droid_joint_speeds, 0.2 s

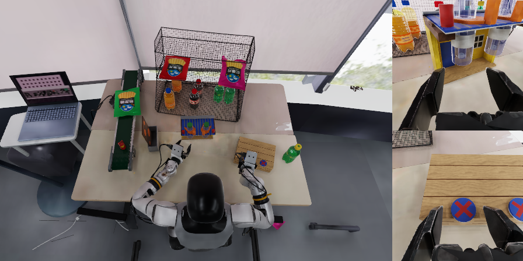R joints -7 -39 -6 -33 78 53 -58, 305 -241 84, 76 -23 -60, -29 -96 1, 51. L joints -31 45 -46 1 -51 -6 16, 391 78 92, 91 -40 -12, -40 -91 1, 52. Camera -146 44 1126, 51 -2 -86, -1 -100 2

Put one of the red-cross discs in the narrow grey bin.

[0.03, 0.01, 0.05, 0.06, -0.14, -0.06, 0.15, 0.36, 0.00, 0.00, 0.00, 0.00, 0.00, 0.00, 0.00, 0.36]
